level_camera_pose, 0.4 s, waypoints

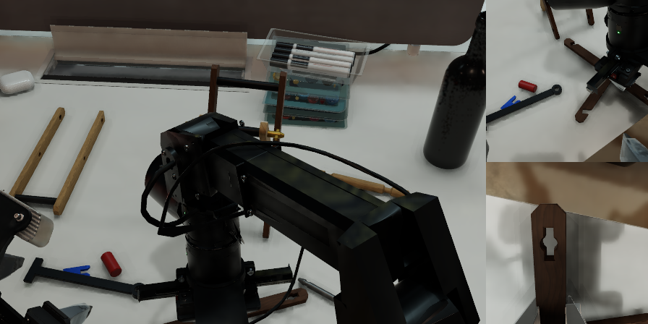R -26 606 347, 4 97 -24, -99 0 -14, 18. L -184 457 309, 44 62 65, 82 1 -57, 88. Camera 625, 0 69 72, 100 0 0
R493651337504597476401500486018 L454614327544562565582501443088

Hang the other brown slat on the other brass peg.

R499639331504597477401500486000 L454614327544562565583501444088
